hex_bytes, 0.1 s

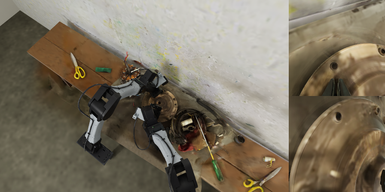R 46 1012 338, 5 75 66, 33 -63 70, 98. L 104 1005 476, 65 75 15, 46 -22 -86, 5. Camera 1056, 0 92 40, 100 0 0

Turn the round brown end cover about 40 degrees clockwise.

80581C7E08037F98080007FB803803800800800F26
